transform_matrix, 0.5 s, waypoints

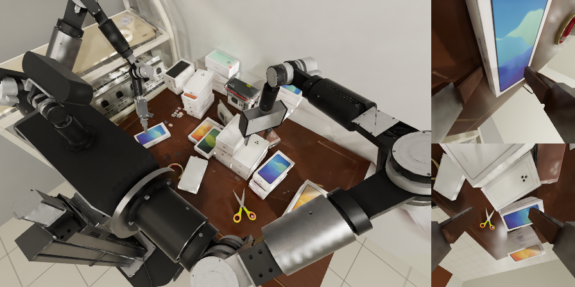R 410 -289 272, 0 0 -100, 85 -52 -1, 74. L 258 249 40, -45 -43 -78, -28 -76 58, 59. Camera -21 -430 918, 42 33 -85, 61 -79 0
right matrix: 0.520 0.854 -0.005 0.410 0.854 -0.520 0.002 -0.289 -0.001 -0.005 -1.000 0.272; gripper: 0.074
left matrix: 0.844 -0.284 -0.454 0.258 -0.486 -0.763 -0.426 0.249 -0.226 0.580 -0.783 0.040; gripper: 0.059

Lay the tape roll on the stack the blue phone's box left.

right matrix: 0.520 0.854 -0.004 0.410 0.854 -0.520 0.003 -0.289 0.001 -0.005 -1.000 0.272
left matrix: 0.720 -0.451 -0.527 0.269 -0.669 -0.653 -0.355 0.259 -0.184 0.608 -0.772 0.096; gripper: 0.058
